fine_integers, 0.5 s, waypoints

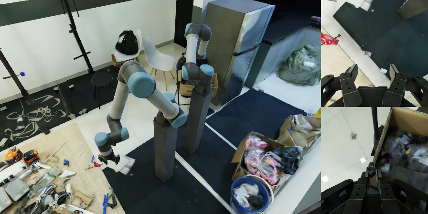R 545 -681 23, 17 3 -98, -59 -80 -13, 13. L 44 748 127, -1 -2 -100, -73 -68 2, 60. Camera -627 962 1265, 50 -51 -70, -72 -69 0
54475,-68091,2333,-28933,9613,-2328,1274,4384,74820,12654,28606,-12452,-28,5978

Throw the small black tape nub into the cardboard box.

53536,-81752,-2275,-28459,14475,-2370,8,-5625,83339,6639,29080,-11752,-128,5984
